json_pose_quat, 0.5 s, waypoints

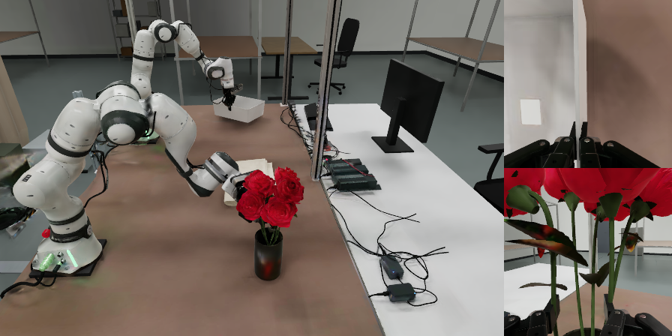R 683 -606 223, 46 -89 -1, -89 -46 0, 53. L 520 758 116, 7 8 -99, -58 -81 -10, 4. Camera 594 -1415 886, 3 87 -50, 100 -4 0
{"right": {"position": [0.683, -0.606, 0.223], "rotation": [0.368, 0.608, -0.370, 0.598], "gripper": 0.053}, "left": {"position": [0.520, 0.758, 0.116], "rotation": [0.048, -0.951, 0.306, -0.019], "gripper": 0.004}}

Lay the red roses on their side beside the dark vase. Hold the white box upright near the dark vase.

{"right": {"position": [0.678, -0.607, 0.334], "rotation": [0.366, 0.609, -0.375, 0.596], "gripper": 0.014}, "left": {"position": [0.458, 0.586, 0.147], "rotation": [0.043, -0.802, 0.595, -0.033], "gripper": 0.000}}
